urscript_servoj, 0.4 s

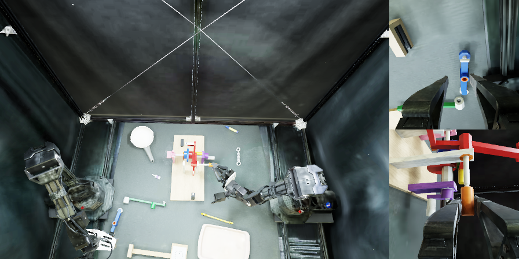R joints 5 10 59 -127 70 80, 135 -99 133, 69 72 -12, 16 1 99, 15. L joints -64 -16 49 8 62 35, -163 348 80, 13 -8 -99, 24 97 -5, 29. Camera -218 11 1249, 43 -1 -90, 2 -100 2
servoj([0.0795, 0.1791, 1.0285, -2.2121, 1.2284, 1.4005]) # right
rq_move(190) # right
servoj([-1.1124, -0.2765, 0.8590, 0.1423, 1.0751, 0.6173]) # left
rq_move(132) # left

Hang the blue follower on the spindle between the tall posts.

rq_move(255) # right
servoj([-1.1014, -0.2499, 0.8828, 0.1271, 1.0757, 0.6261]) # left
rq_move(128) # left
